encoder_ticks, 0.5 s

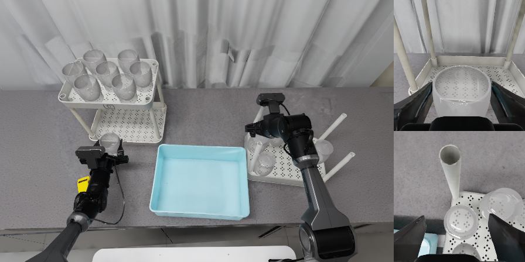R joints 8 94 -96 1 66 6, 419 -243 170, 50 3 -87, 3 -100 -1, 81. L joints -1 78 -31 -4 -31 1, 408 295 117, 98 0 -22, 1 -100 0, 70. Camera 1 -8 852, 52 -1 -85, -2 -100 0
2137,3113,953,2054,2797,2116,81,2042,2934,1698,2006,1694,2062,70

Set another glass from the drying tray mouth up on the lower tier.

2122,3096,1129,2063,2633,2095,81,2045,3169,1488,2014,1578,2040,60
